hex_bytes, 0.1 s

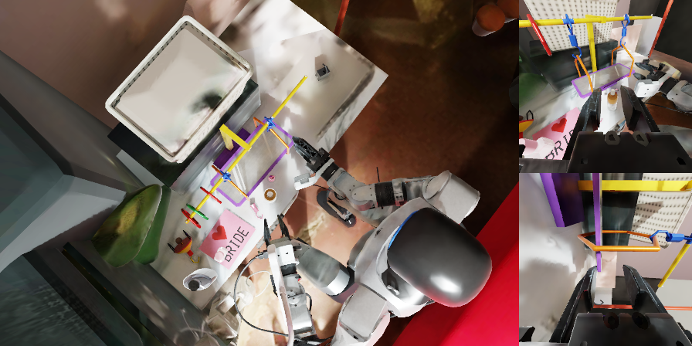R 96 1083 231, -73 7 68, -6 -100 4, 35. L 34 1002 23, -23 26 94, 97 -1 24, 24. Camera 1170, 0 99 14, 100 0 0

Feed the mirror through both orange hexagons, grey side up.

8047FD7D88008008008FB800800800800800800B5F
